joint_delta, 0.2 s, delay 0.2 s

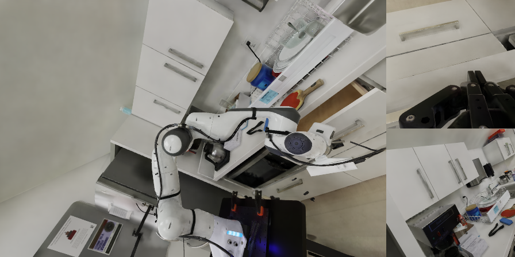R joints -26 57 -19 -107 88 135 -124, 439 -337 -125, 42 30 -85, -17 95 25, 4. Camera 4 -774 540, 48 86 -14, 30 -31 -90

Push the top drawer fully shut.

R550548519611494527614499
